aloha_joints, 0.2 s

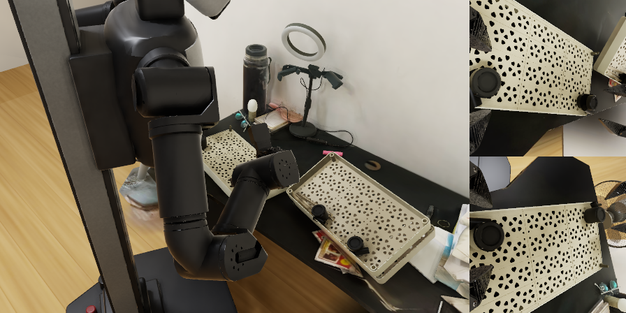R joints 2 -41 36 -132 8 36 58, 233 2 92, -5 72 -69, 100 7 -1, 69. L joints 67 35 31 -118 10 -12 -55, 158 293 90, 34 -70 -63, -90 -43 -1, 69. Camera -92 -861 886, 25 75 -61, 95 -32 0
[1.170, 0.616, 0.539, -2.063, 0.182, -0.206, -0.963, 0.74, 0.035, -0.720, 0.635, -2.302, 0.135, 0.636, 1.006, 0.75]

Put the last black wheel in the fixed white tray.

[1.137, 0.621, 0.490, -2.030, 0.161, -0.217, -0.946, 0.76, 0.030, -0.700, 0.661, -2.253, 0.151, 0.602, 0.989, 0.76]
